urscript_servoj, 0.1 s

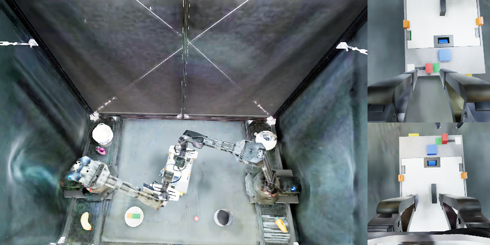R joints -23 28 -13 24 78 -104, 96 4 102, -38 11 -92, 24 97 2, 35. L joints -19 13 13 31 70 -108, -30 73 103, 48 -12 -87, -24 -97 0, 29. Camera -227 6 1251, 45 -1 -89, 2 -100 2
servoj([-0.3982, 0.4928, -0.2280, 0.4249, 1.3561, -1.8162]) # right
rq_move(110) # right
servoj([-0.3284, 0.2304, 0.2189, 0.5409, 1.2228, -1.8915]) # left
rq_move(134) # left

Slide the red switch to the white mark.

servoj([-0.4061, 0.4986, -0.2659, 0.4454, 1.3956, -1.8512]) # right
rq_move(112) # right
servoj([-0.3365, 0.2368, 0.1944, 0.5768, 1.2585, -1.9391]) # left
rq_move(136) # left
